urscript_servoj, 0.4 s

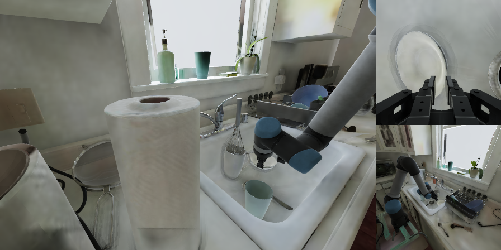R joints -182 -57 130 -181 -121 148, 502 -8 89, 24 -52 -82, -34 74 -58, 14. Camera 210 612 521, 76 -53 -38, -58 -82 -2
servoj([-3.1721, -0.9964, 2.2772, -3.1617, -2.1128, 2.5906])
rq_move(212)

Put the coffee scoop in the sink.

servoj([-3.1561, -1.0532, 2.2856, -3.1044, -2.1163, 2.6087])
rq_move(116)
